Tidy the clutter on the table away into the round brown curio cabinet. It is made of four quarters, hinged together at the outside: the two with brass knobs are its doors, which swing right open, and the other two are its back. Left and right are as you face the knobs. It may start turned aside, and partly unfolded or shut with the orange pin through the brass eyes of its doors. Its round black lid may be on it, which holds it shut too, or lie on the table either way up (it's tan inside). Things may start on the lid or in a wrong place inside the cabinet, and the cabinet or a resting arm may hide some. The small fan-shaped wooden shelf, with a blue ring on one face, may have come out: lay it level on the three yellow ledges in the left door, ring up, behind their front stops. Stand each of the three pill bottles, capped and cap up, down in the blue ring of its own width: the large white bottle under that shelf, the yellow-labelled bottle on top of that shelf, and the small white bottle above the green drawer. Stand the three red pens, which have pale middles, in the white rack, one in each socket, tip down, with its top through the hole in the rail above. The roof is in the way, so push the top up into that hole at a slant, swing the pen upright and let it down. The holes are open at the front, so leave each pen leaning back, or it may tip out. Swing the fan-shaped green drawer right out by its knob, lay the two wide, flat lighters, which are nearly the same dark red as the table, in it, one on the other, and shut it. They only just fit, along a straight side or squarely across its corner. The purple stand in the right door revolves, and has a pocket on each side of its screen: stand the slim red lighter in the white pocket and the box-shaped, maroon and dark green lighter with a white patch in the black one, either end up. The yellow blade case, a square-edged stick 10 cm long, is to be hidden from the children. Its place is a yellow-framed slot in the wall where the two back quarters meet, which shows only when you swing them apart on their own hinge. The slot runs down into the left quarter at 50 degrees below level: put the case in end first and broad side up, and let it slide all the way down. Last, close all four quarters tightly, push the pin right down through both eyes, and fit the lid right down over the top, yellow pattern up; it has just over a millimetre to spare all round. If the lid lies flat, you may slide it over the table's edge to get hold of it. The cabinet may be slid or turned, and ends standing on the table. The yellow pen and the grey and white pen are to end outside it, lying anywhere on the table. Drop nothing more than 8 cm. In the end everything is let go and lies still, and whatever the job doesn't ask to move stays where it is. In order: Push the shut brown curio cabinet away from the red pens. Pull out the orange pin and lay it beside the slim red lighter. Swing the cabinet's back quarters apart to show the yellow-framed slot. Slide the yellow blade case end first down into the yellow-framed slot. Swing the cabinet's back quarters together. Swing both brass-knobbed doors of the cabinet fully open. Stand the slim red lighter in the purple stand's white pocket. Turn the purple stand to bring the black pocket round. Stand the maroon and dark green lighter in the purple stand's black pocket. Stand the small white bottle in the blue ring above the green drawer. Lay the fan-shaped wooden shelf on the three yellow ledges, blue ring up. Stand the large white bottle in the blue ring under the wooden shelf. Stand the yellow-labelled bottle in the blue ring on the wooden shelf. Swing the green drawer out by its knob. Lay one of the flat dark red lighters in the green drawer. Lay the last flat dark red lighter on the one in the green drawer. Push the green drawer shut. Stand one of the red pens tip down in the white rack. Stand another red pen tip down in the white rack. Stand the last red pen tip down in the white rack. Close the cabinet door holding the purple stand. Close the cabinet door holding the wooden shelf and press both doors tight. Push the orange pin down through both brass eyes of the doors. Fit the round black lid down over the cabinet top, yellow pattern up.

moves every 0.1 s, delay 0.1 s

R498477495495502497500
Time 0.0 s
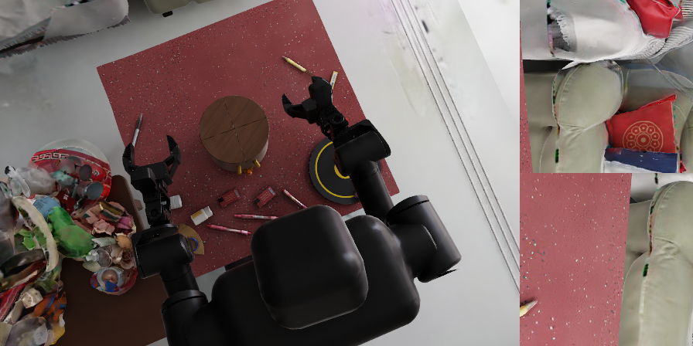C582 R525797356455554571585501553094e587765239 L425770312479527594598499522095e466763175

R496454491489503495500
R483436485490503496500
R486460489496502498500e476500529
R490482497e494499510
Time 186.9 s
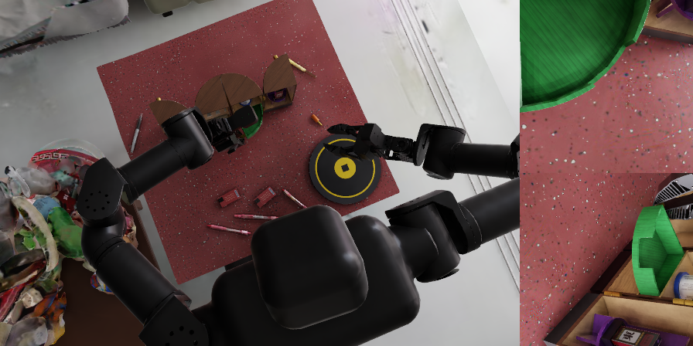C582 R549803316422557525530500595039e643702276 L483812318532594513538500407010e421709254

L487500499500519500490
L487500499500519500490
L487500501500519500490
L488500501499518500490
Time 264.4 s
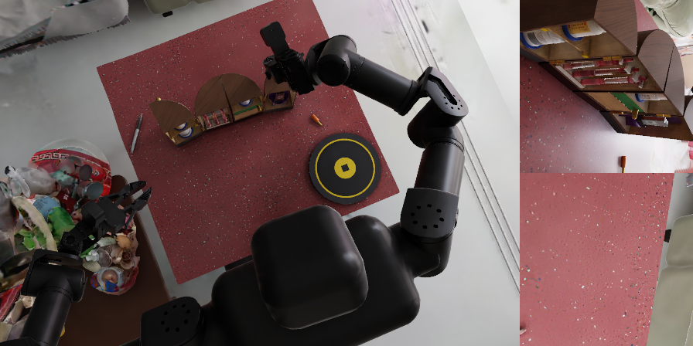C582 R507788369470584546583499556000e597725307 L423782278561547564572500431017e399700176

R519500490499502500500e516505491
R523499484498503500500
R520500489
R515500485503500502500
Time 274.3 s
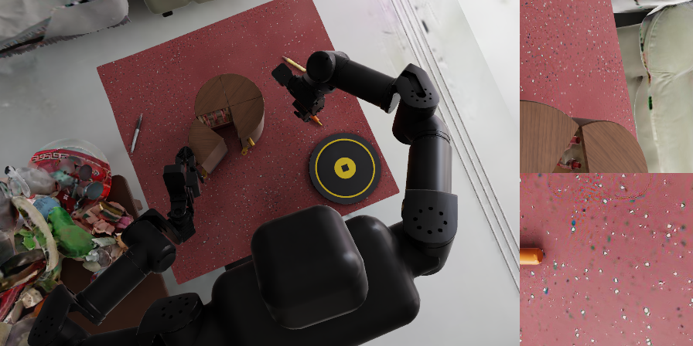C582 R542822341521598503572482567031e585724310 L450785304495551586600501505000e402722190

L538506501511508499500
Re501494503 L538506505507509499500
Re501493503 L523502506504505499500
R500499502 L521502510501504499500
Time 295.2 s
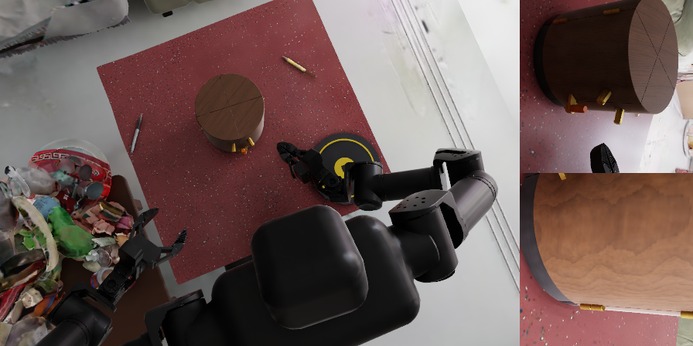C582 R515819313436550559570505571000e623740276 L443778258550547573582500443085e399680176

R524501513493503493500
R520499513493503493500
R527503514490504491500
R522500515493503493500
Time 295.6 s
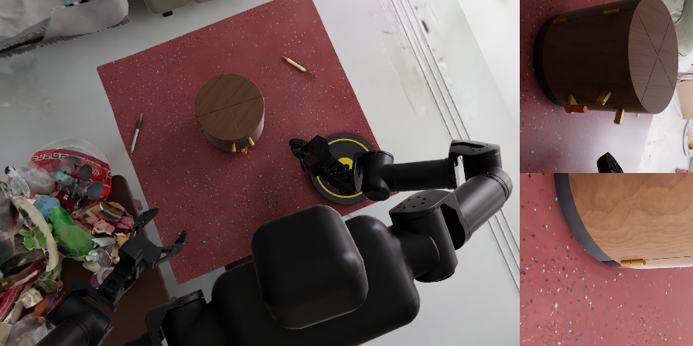C582 R526822317447566553574506567000e628732279 L443778258550547573582500443085e399680176

R521500515493502493500
R527503514490503491500
R523499517494503493500
R521499515493503493500
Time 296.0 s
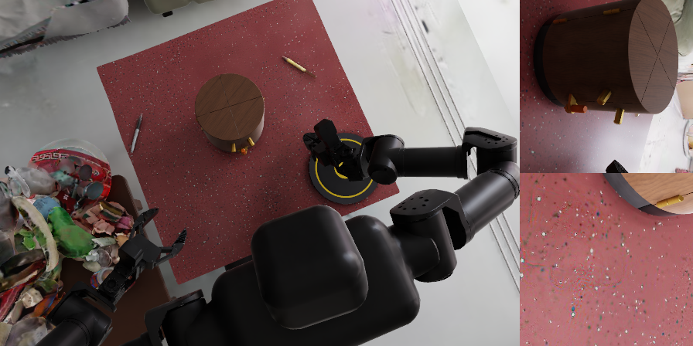C582 R537824322458578546578505562000e631725282 L443778258550547573582500443085e399680176

R527503514489504491500
R522499517494503493500
R522500518494503493500
R524504513491503492500
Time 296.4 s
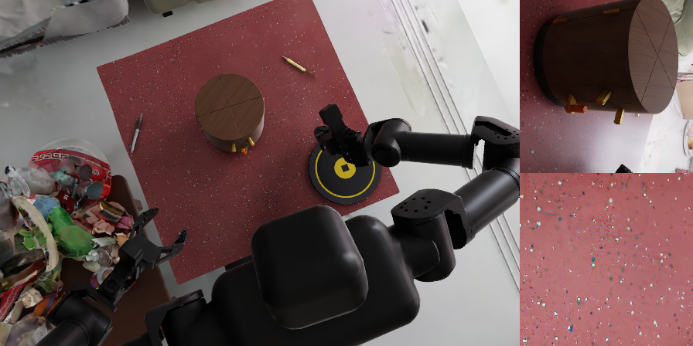C582 R547825326468587537581505558000e631721284 L443778258550547573582500443085e399680176

R523501518494503492500
R513499512497502496500
R510500509497502497500
R511501508496502496500
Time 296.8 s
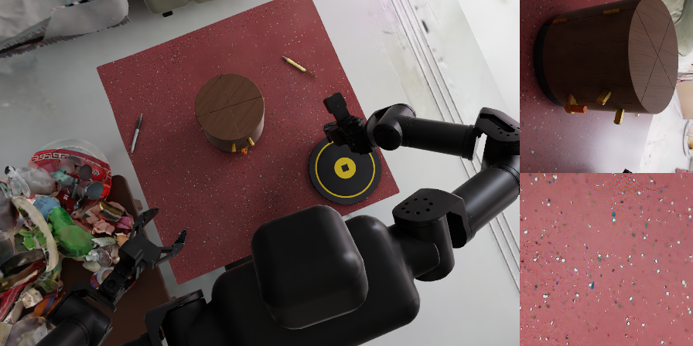C582 R554827330478593530583502555000e630719287 L443778258550547573582500443085e399680176

R511500510497502496500
R508500509498501497500
R507500507498501498500
R506500506498501498500
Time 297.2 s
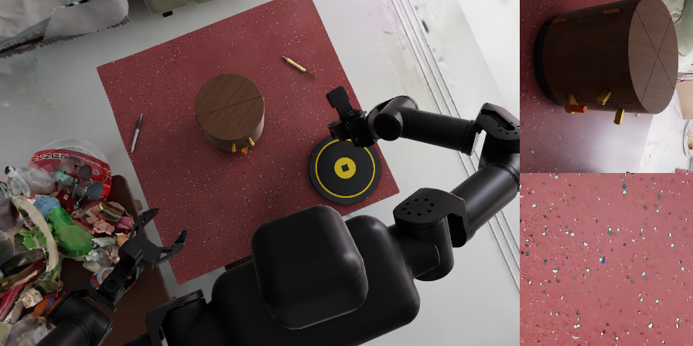C582 R559827332483595525584501554000e629719288 L443778258550547573582500443085e399680176

R506500506498501498500e498504500
R505500506498501498500e498505500
R505500504
R503500503
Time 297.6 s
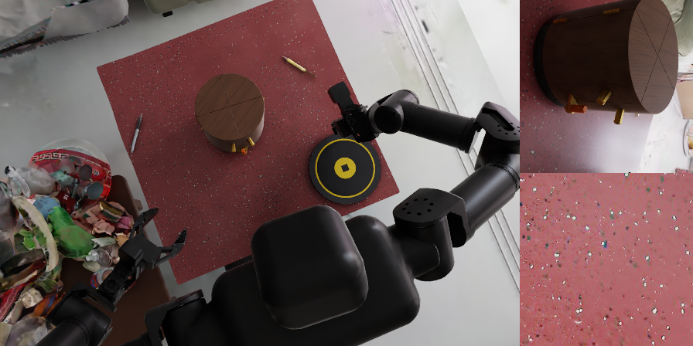C582 R561827333486596522585500553000e629720288 L443778258550547573582500443085e399680176

hold
hold
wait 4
R499512499
R499524498
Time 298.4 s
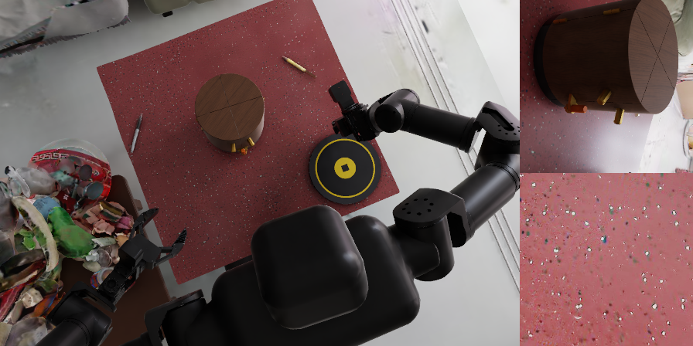C582 R562828334486596523585500552000e628720288 L443778258550547573582500443085e399680176

R499524493
R501517492
R503508486
R504504478
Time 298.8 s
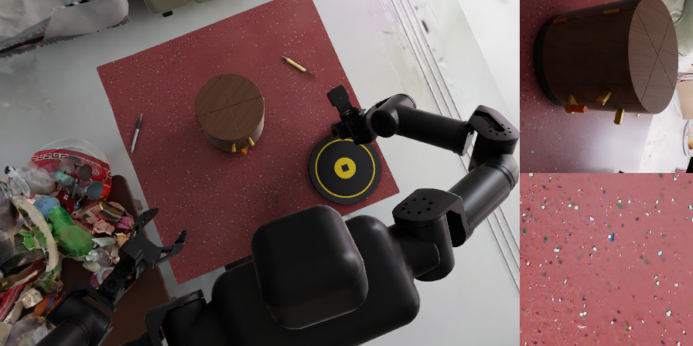C582 R562835333486596523585500552000e627723288 L443778258550547573582500443085e399680176

R508502469
R509501463
R506502472
R504502474
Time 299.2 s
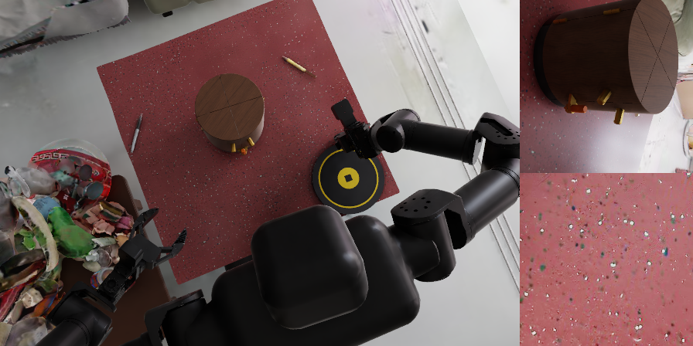C582 R565835322486596523585500552000e631721284 L443778258550547573582500443085e399680176

R505500476
R507501472
R504501483
R500486496
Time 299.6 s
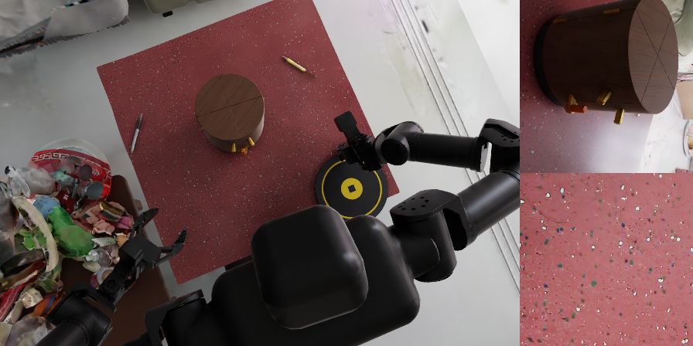C582 R567835314486596523585500552000e634718282 L443778258550547573582500443085e399680176

R498471507
R496476509
R496491505
R498499499
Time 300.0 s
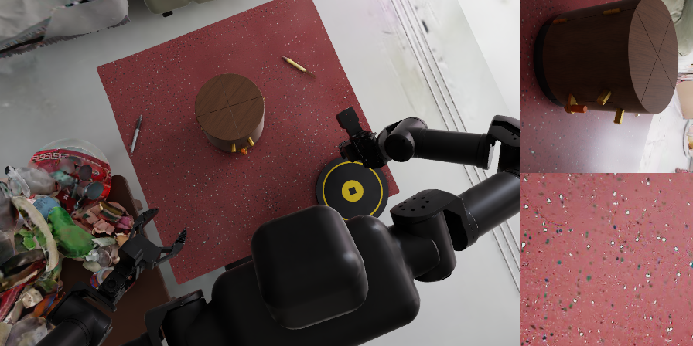C582 R567828315486596522585500552000e636713282 L443778258550547573582500443085e399680176

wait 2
R504489484501505506530
R508478469502509512530
R515476455502510513525
R513476453502510514510
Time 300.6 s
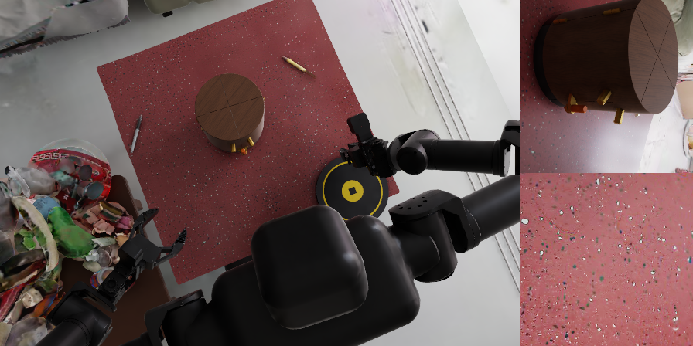C582 R569822309477593528589508545024e641705278 L443778258550547573582500443085e399680176

R513477452501510515500
R514478453501510515500
R514482456501511514500
R514487459500511513500
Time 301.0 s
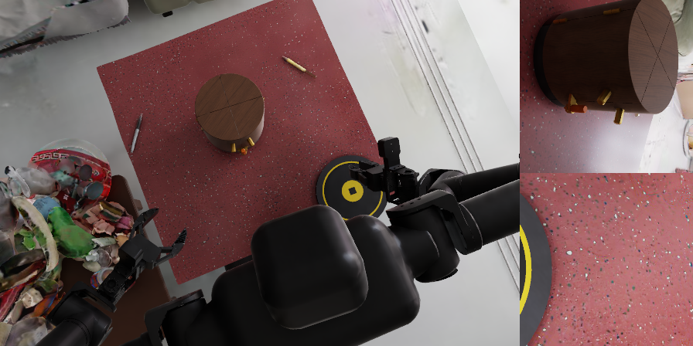C582 R573811294461585537591527532030e645692273 L443778258550547573582500443085e399680176

R509494473499506508500
R509497475500506508500
R507493475503509513500
R511499465501511514500
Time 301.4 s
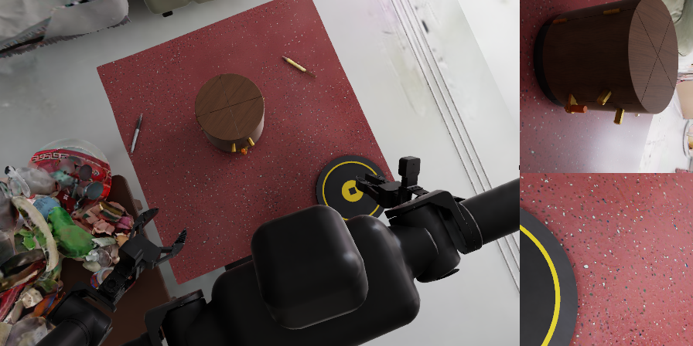C582 R576807285453576544588541523030e646694270 L443778258550547573582500443085e399680176

R511501467502511514500
R510502469502510514500
R510503469502510514500
R510504471502511514500
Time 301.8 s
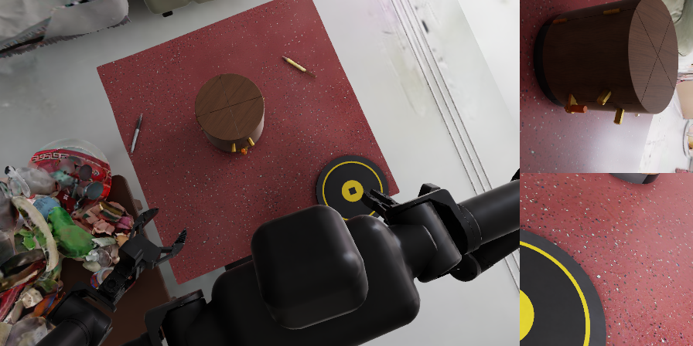C582 R579806274445562555579559512030e646708264 L443778258550547573582500443085e399680176

R508505471502510514500
R507506473502510514500
R506506474502511514500e496521463
R505506477503511515500e497515458
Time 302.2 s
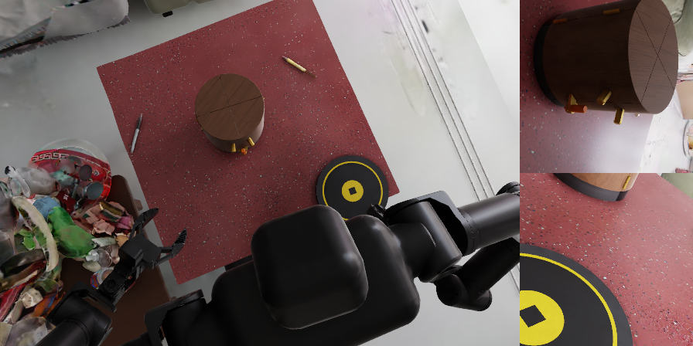C582 R582807264442548566566575504030e644721253 L443778258550547573582500443085e399680176

R508507479503512514500
R507510482504512514500
R506512483504511514500
R507517486503511514500
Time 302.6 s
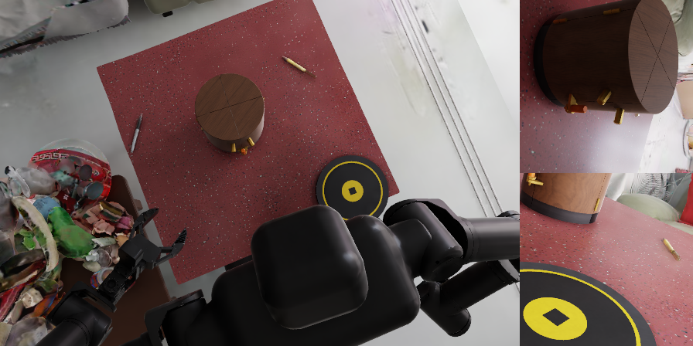C582 R584810255444532577547588498030e641727237 L443778258550547573582500443085e399680176

R507521487503511514500
R505526490504512514500e476521463
R504529491504511513500e470524464
R505529493503510512500
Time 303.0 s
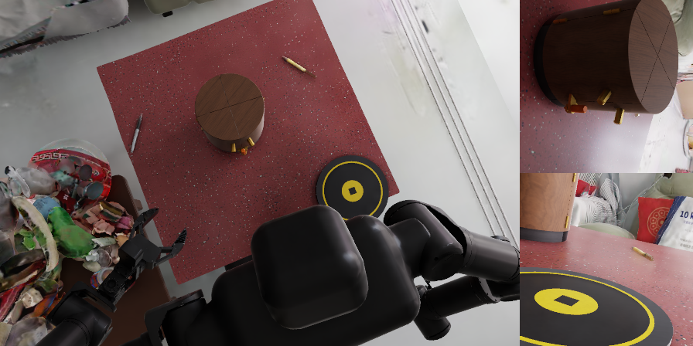C582 R585819250452516586526597497030e633735224 L443778258550547573582500443085e399680176

R505526495502509510500
R503521498503507508500
R501512499502504504500e481510486
R501510499501503503500e483507487
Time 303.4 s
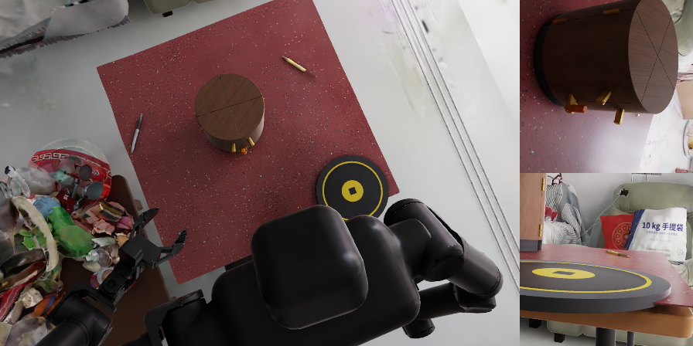C582 R586828248460507591511599498030e622744216 L443778258550547573582500443085e399680176

R504511497501504503500
R502511497501503504500
R501509500501503503500
R501508499501503503500e483507493
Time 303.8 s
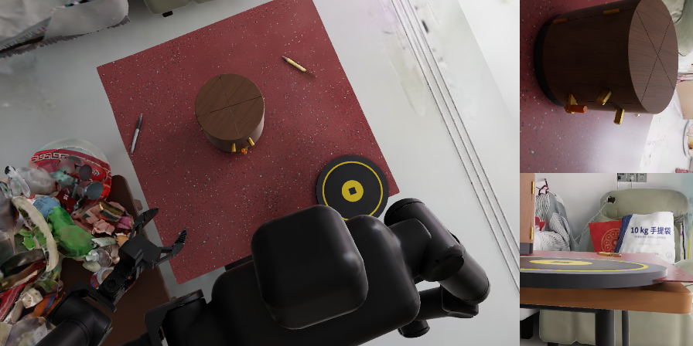C582 R587832247464504593506600498030e615747213 L443778258550547573582500443085e399680176

R500507499501503503500e482507492
R502508498501503502500
R502506498501502502500
R500504501
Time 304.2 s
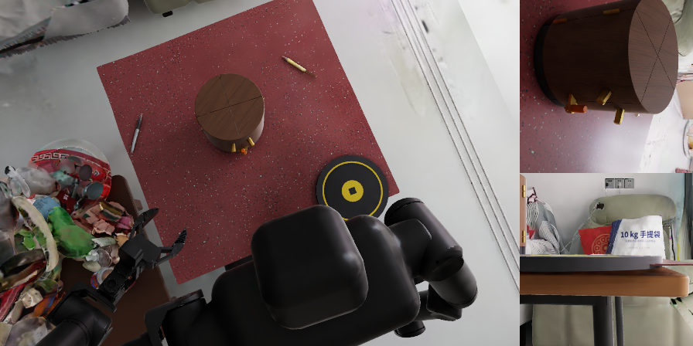C582 R587834246467501594501600499030e609750211 L443778258550547573582500443085e399680176

hold
hold
hold
hold
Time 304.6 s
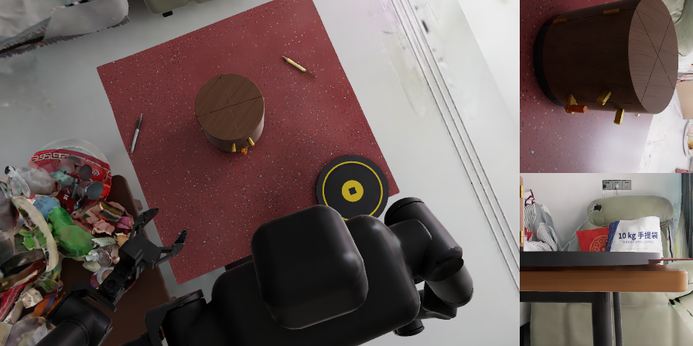C582 R587835246467500595501600500030e608752212 L443778258550547573582500443085e399680176

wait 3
R496500509
R493500517
R493499521
R493499521
R495499512500499500470
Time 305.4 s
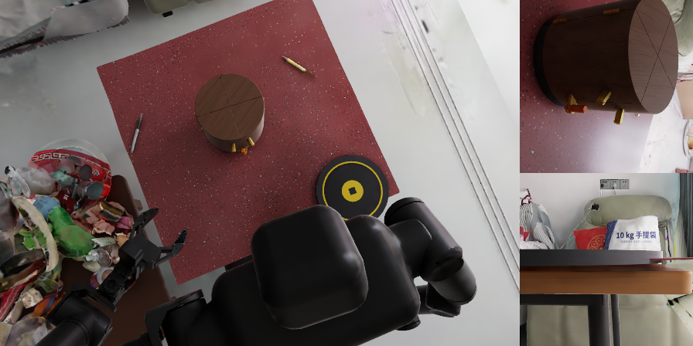C582 R585835253468501595501600500030e609751213 L443778258550547573582500443085e399680176

R498499504500499500470e500498496
R500500500500500500479e498498494
R502500498500501500490
R500500498500500500490
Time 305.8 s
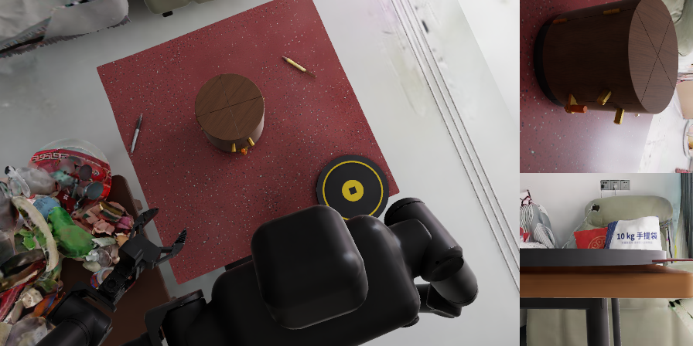C582 R584835255468500595500600500011e610751212 L443778258550547573582500443085e399680176

R500500499500499500490
R499489499
R499478500
R492463500499498500490
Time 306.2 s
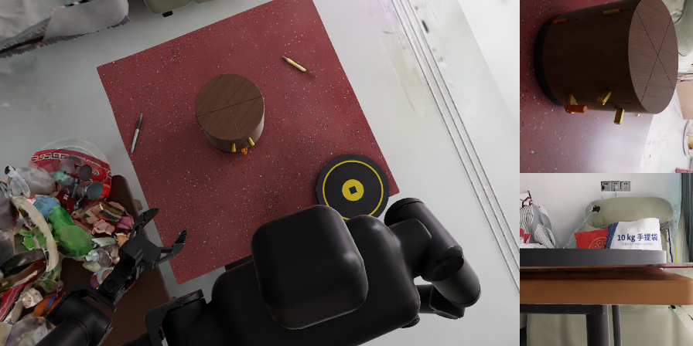C582 R584833255468500595500600500011e613748212 L443778258550547573582500443085e399680176

R483455502499497500490
R477449503500496501490e528463484
R475448504500496501490e523464485
R477449506500497501490
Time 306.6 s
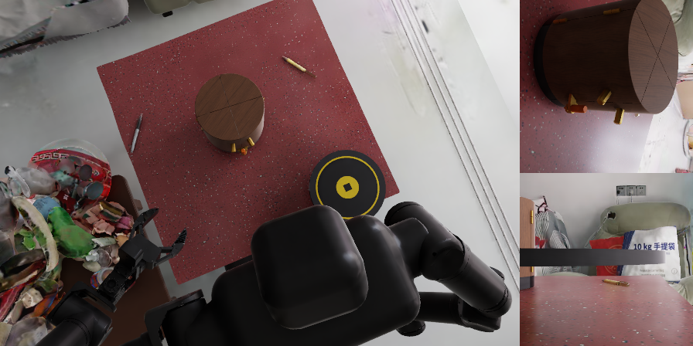C582 R576815257463501593501600499011e625736208 L443778258550547573582500443085e399680176

R474450508500495501490
R469453511500495501490
R467455513500495501490
R463460518500494501490
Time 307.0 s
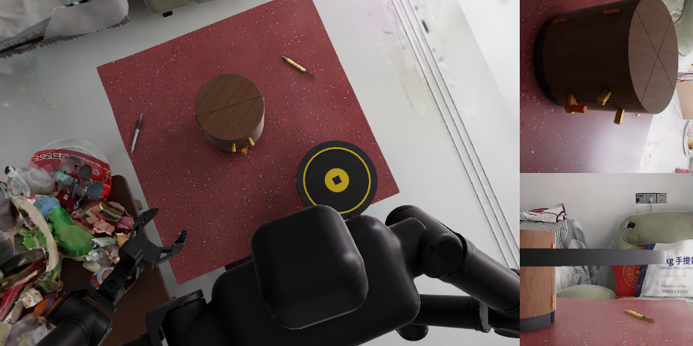C582 R565797261457501590501600500011e633726208 L443778258550547573582500443085e399680176

R462465521500494501490e506494504
R466472521500495501490e502499502
R472478520500497501490
R474481519500496501490
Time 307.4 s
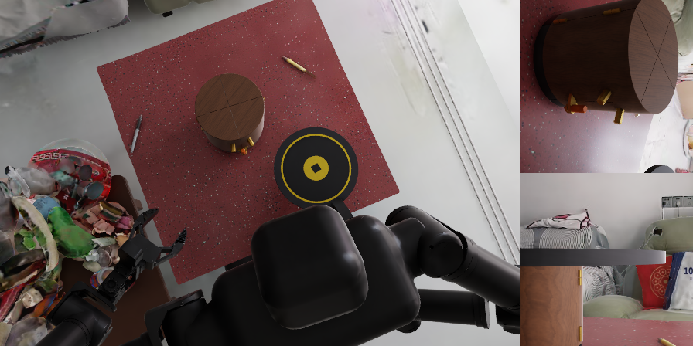C582 R551785269450501587501600499011e635724210 L443778258550547573582500443085e399680176

R483487511
R483489512501498500490
R476488516500497500490
R472483522501496501490
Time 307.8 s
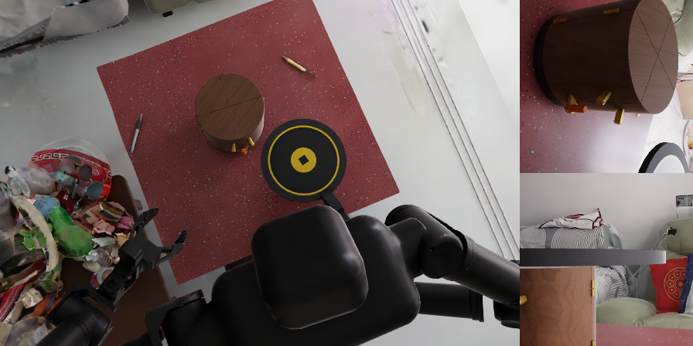C582 R542780275446501584501600499011e635727213 L443778258550547573582500443085e399680176

R482489512
R483491513501498501490e496507501
R476492517500497500490
R472487524501496501490
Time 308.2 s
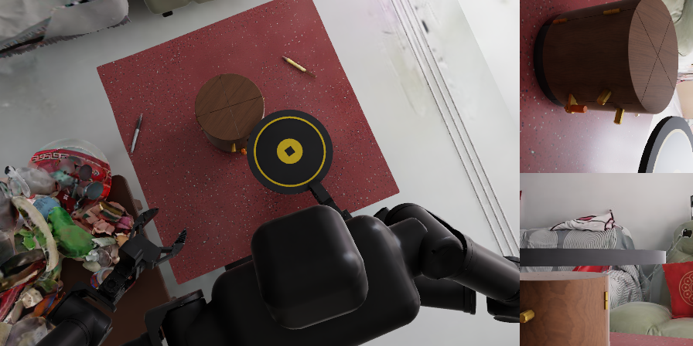C582 R533777281443501582501600499011e633731215 L443778258550547573582500443085e399680176

R483491515
R483494516501498500490
R477499521500497500490
R472496526501497501490
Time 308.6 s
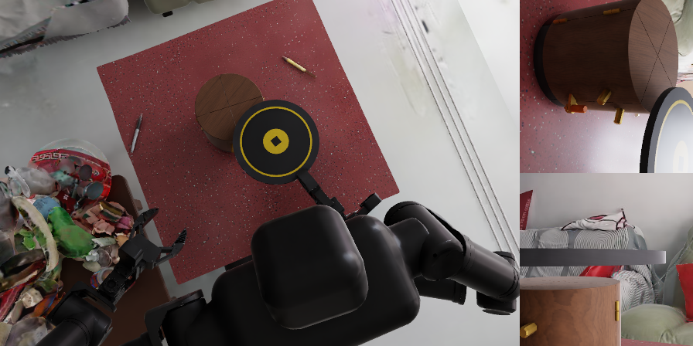C582 R525775288439502579501600499011e630736217 L443778258550547573582500443085e399680176

R484497517e490512503
R484500516501498500490
R480505521500497500490
R475505527501497500490
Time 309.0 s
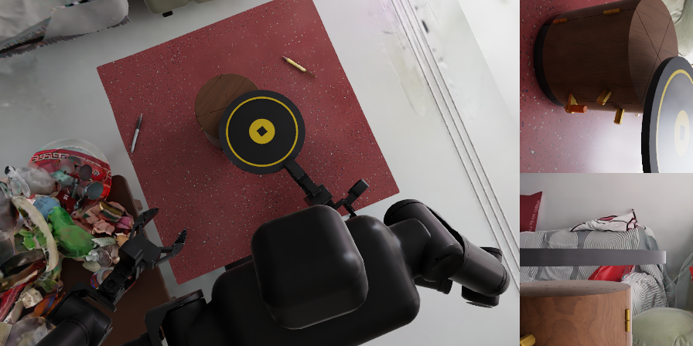C582 R516775296436501577500600499011e626742220 L443778258550547573582500443085e399680176

R485502517
R485504517501499500490
R479509521500498500490
R477507525501497500490
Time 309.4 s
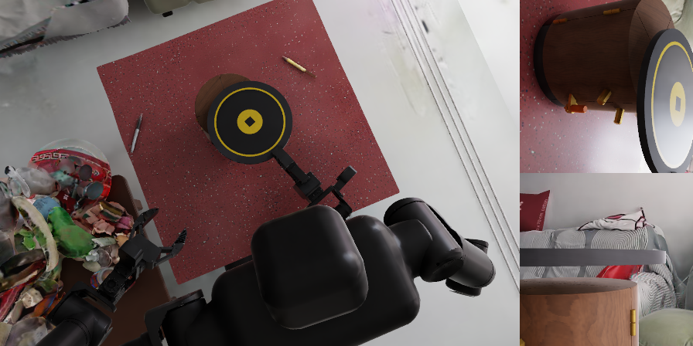C582 R508778303434501575500600499011e620749225 L443778258550547573582500443085e399680176

R486504517
R489504514e489508504
R488505512500499500490e488508503
R489504513
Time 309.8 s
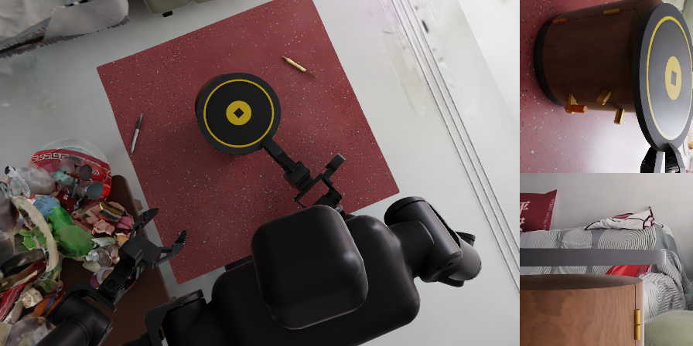C582 R502780310432500573500600500011e615754230 L443778258550547573582500443085e399680176

R491504511500499500490
R492503508
R494502507
R495502506500499500490
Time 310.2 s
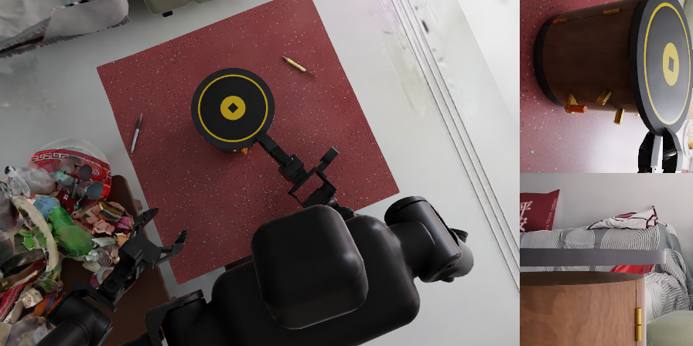C582 R498781314431500573500600500011e611756232 L443778258550547573582500443085e399680176

R495502505
R496502505
R495502505
R497501503
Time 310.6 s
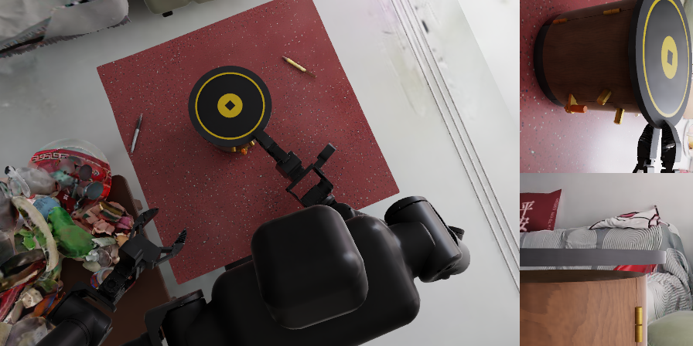C582 R496782316431500572500600500011e610757234 L443778258550547573582500443085e399680176

hold
hold
hold
R499504500
R499507500
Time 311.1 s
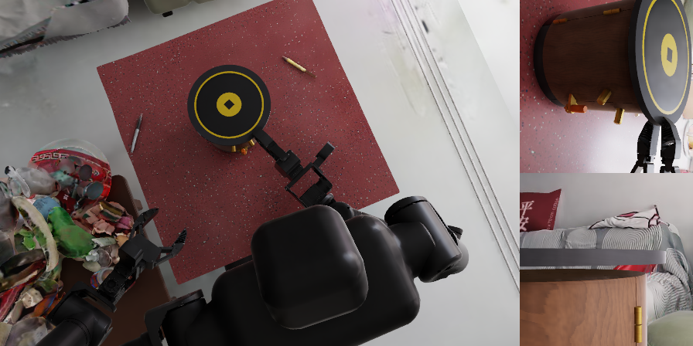C582 R496782317431500572500600500011e609758234 L443778258550547573582500443085e399680176

R500505500
R500503500
R499502500
R499503500
